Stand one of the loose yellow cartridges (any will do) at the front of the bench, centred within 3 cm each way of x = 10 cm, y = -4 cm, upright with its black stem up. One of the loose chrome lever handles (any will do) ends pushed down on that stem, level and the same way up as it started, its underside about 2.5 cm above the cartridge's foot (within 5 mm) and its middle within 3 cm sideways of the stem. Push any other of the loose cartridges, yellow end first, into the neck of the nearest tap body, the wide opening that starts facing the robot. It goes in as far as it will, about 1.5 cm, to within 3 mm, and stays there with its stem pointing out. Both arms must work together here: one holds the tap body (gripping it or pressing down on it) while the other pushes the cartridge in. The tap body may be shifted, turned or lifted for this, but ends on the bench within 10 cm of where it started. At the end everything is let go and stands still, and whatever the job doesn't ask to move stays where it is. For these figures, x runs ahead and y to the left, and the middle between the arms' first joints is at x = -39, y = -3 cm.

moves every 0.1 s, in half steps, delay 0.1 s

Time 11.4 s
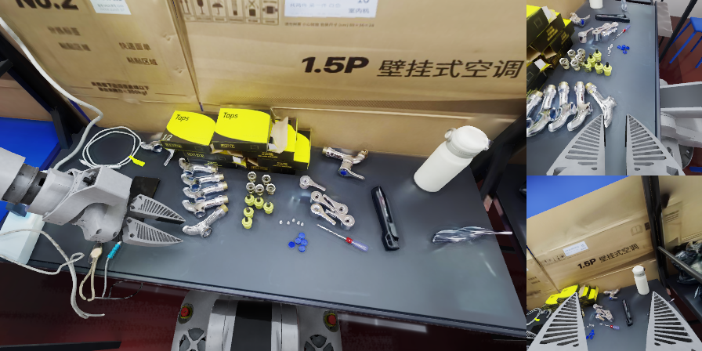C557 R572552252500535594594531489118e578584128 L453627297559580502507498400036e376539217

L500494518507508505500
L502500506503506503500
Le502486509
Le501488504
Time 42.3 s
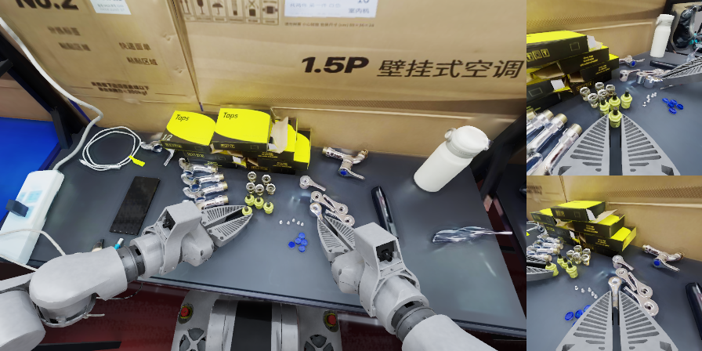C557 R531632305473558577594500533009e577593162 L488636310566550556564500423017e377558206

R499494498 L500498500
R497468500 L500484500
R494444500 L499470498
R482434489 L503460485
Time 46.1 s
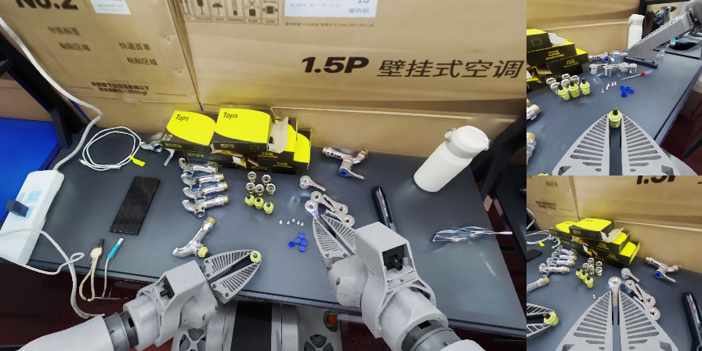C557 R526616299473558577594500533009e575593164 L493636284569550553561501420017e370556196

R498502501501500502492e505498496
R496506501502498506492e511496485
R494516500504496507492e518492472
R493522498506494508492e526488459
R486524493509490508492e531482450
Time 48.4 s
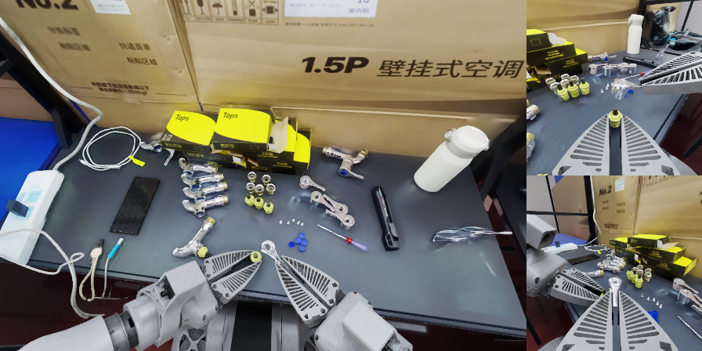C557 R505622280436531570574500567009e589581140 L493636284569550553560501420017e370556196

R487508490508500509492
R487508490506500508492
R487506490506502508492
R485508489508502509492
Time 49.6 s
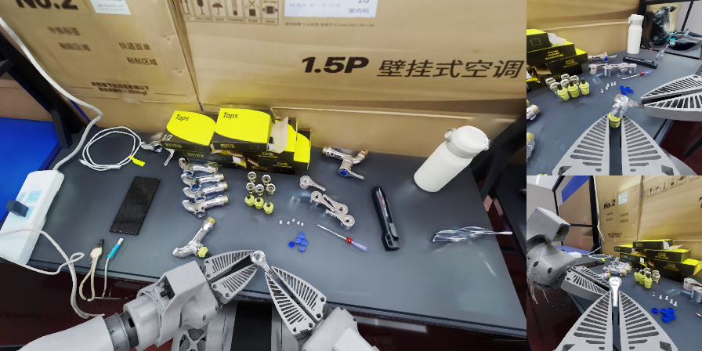C557 R501627277434519573574500567009e581586136 L493636284569550553560501420017e370556196

R497504503
R497504503
R497504503
R495504504
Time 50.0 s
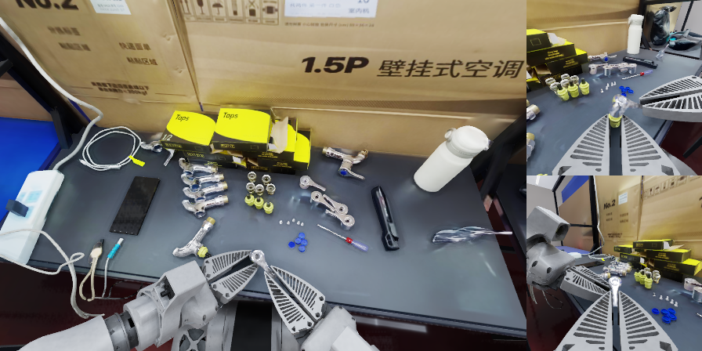C557 R501627277434518573574500567009e581586136 L493636284569550553560501420017e370556196

R495504507496500498492
R497502505
R495496504491500492492
R498494504484500487492
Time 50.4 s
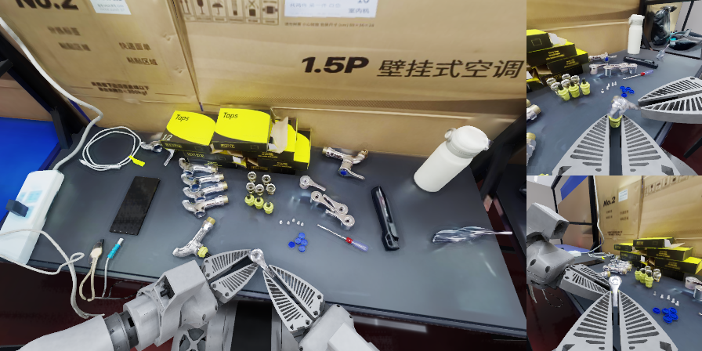C557 R500628278435523572574501567009e582586137 L493636285569550553561501421017e370556196

R498492501481500484492 L502500496
R497492500482500482492 L502500496
R498490501480500480492 L503500497
R498490501479498481492 L503500497
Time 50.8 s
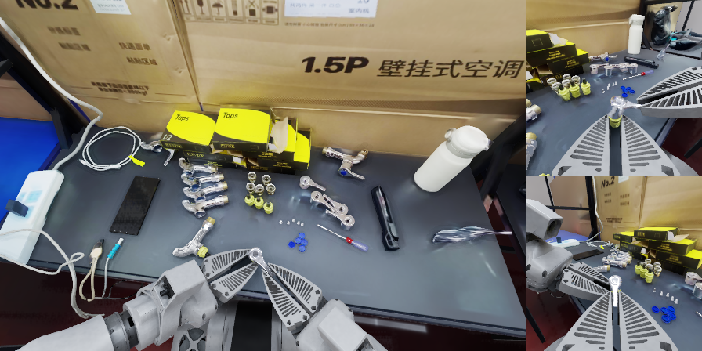C557 R500627278439540568575501566009e587584143 L493636285569550553561501421017e370556196

R498488501477498480492 L502500496
R500488503477498480492
R500488503488498486492
R500490506
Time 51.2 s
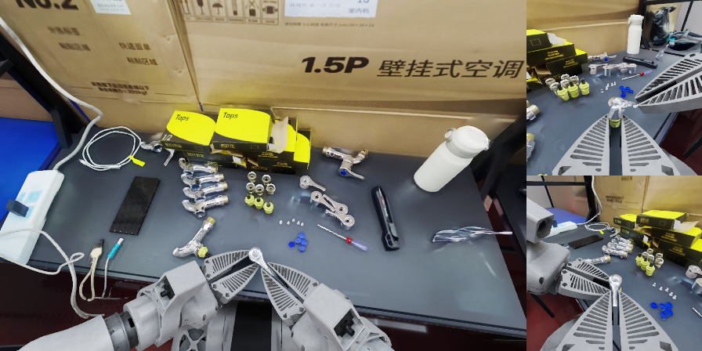C557 R500626278444556561574501567009e588585153 L494636284569550553560501420017e370556196

R498496501
hold
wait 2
R500498500489500493492 L500500500500502500519
R503498497480498488492 L500500500500502500519
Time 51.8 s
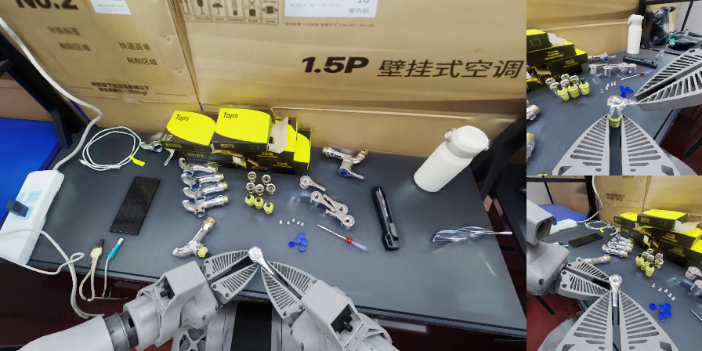C557 R500626278445559559574502567009e587586158 L494636284569550552560500420018e370556196

R503494500481496487492 L498500501500500500518
R501492507492498494492 L500498506
R498496507e511490525 L500498506
R500506500e522484510 L500498503
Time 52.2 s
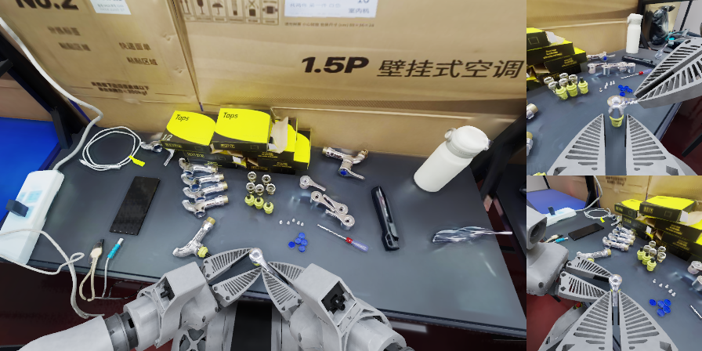C557 R499625277447566553573504568009e585587168 L494636284569550552560500420035e370556196

R505504503
R503506503
R501506502
R501506502e515486508
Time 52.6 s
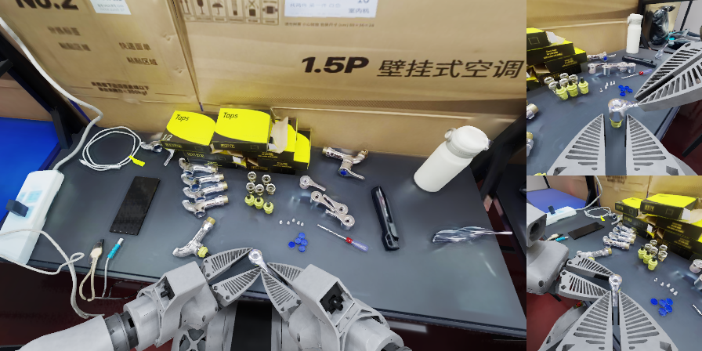C557 R500626278447566553573504568009e588585168 L494636284569550552560500420035e370556196

R501506502e518484508
R505504503
R504502502
hold
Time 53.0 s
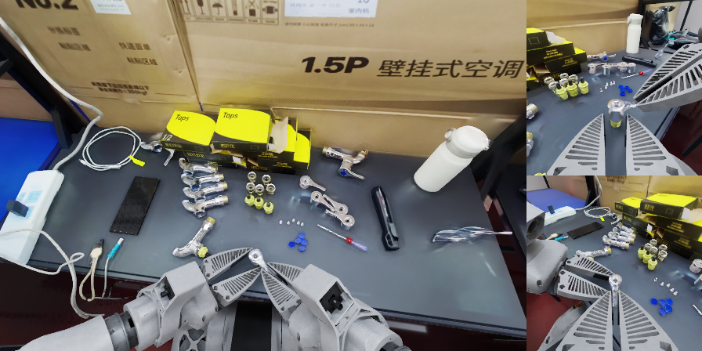C557 R500627278447566553573504568009e590584169 L494636284569550552560500420035e370556196

hold
R500502500499500498514
R500502500499500498512
R508490494504498502510 L492488494
R512480487508498506500e536472459 L482480489
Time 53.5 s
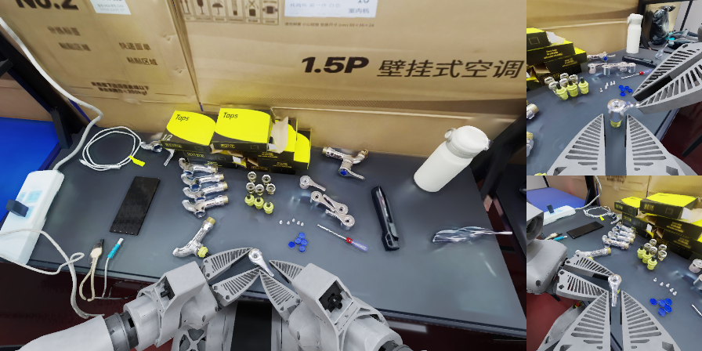C557 R500626278447566554573503568018e592582166 L493636284569550552560501420035e369554195

R520468477515498508500 L472468477
R524464469518496511500 L463462469
R517478464513496510500 L468470472
R510494465507496505500 L476482478
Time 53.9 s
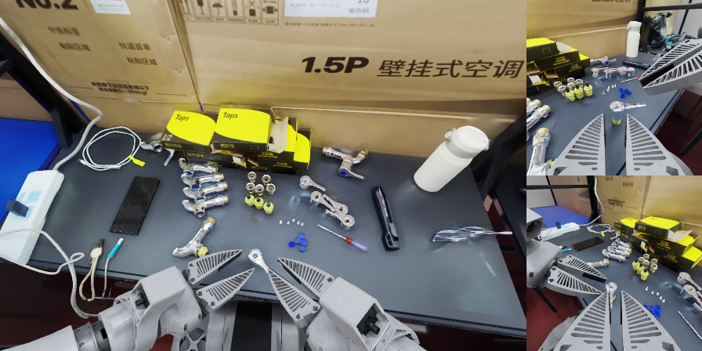C557 R505617275442554560572500569018e598576156 L487629280569549552560501420035e366547192

R503500479 L490492488
R499504490 L498498494e498502488
Le501508492
L504510486
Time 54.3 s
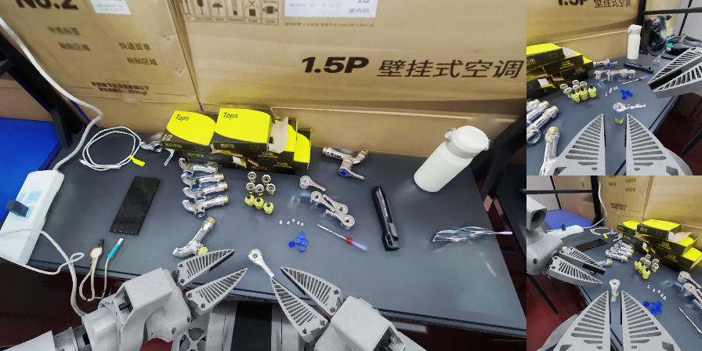C557 R505617273441554560571500570018e600573151 L485627279569549553561501420035e364543191

L502508490
L502506493
hold
hold
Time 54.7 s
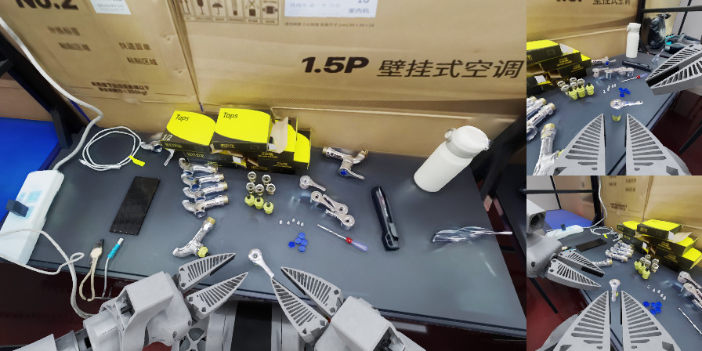C557 R505617273441554560571500570018e600573151 L486628278569550552560500420035e364544190

hold
hold
hold
hold
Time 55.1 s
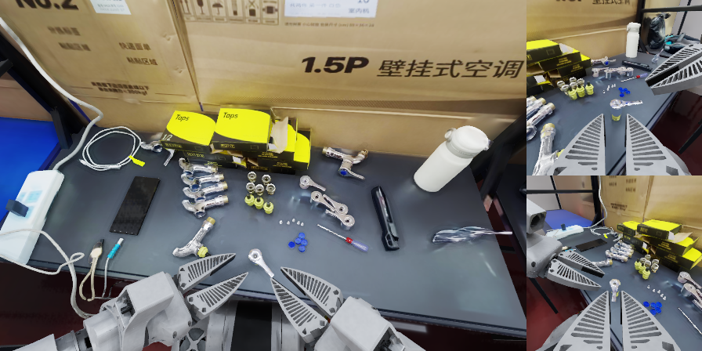C557 R505617273441554560571500570018e600573151 L486628278569550552560500420035e364544190

hold
hold
hold
hold
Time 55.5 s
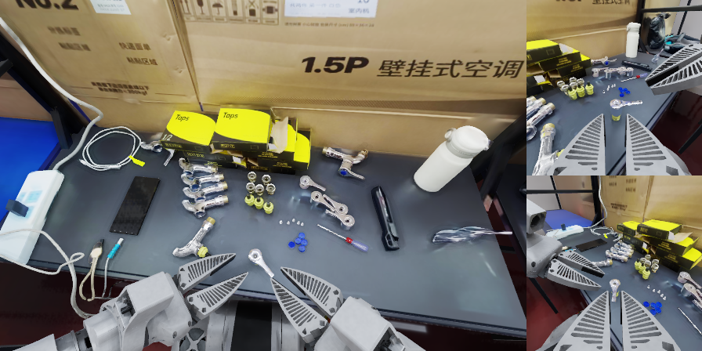C557 R505617273441554560571500570018e600573151 L486628278569550552560500420035e364544190

hold
hold
hold
hold
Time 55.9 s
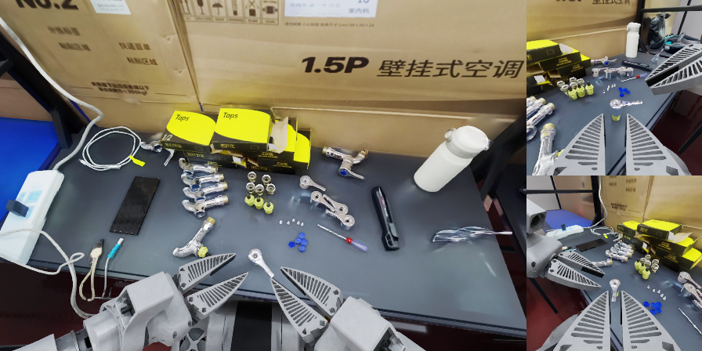C557 R505617273441554560571500570018e600573151 L486628278569550552560500420035e364544190

done
